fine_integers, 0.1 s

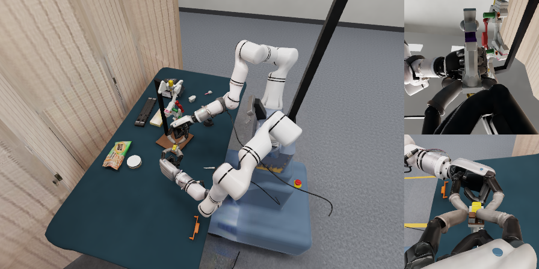R 395 206 251, -3 85 -52, 99 -4 -11, 13, tips 14 97 113, 4 114 148, -8 77 94, -25 82 78, -43 76 77. L 400 224 223, 1 -93 36, 100 -2 -8, 24, tips 18 95 116, 44 117 141, 34 76 79, 51 74 70, 61 81 51. Camera 133 785 1053, 15 -63 -76, -97 -24 0
39506,20586,25091,-16574,-15008,-8121,1316,1420,9661,11327,449,11390,14794,-801,7742,9382,-2471,8159,7751,-4317,7557,7709,40012,22400,22257,8939,9905,-14213,2427,1841,9529,11585,4428,11712,14120,3421,7560,7870,5095,7444,6979,6084,8050,5131

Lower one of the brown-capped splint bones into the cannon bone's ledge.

39533,20562,25174,-16575,-15012,-8127,2210,1420,9661,11327,449,11390,14794,-801,7742,9382,-2471,8160,7751,-4316,7559,7699,40003,22398,22252,8927,9916,-14207,0,1864,9505,11640,4424,11646,14099,3418,7561,7865,5092,7444,6975,6084,8050,5131
